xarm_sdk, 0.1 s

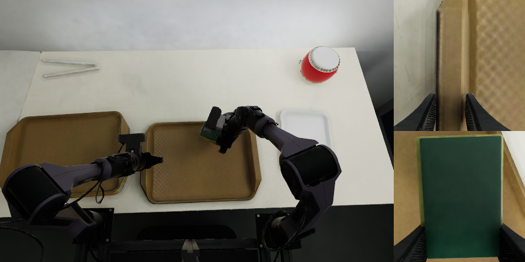R 311 -117 71, 8 23 -97, 94 -34 -1, 56. L 220 165 38, 33 -7 -94, 8 -99 10, 27. Camera -12 -13 942, 36 -1 -93, 3 -100 2
right.set_servo_cartesian([310.7, -117.2, 71.4, -179.7, -14.3, 70.1])
right.set_gripper_position(479)
left.set_servo_cartesian([220.4, 164.6, 38.5, 173.9, -19.0, 6.4])
left.set_gripper_position(231)

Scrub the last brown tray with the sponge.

right.set_servo_cartesian([314.2, -75.1, 72.3, -179.9, -13.8, 76.1])
right.set_gripper_position(129)
left.set_gripper_position(0)
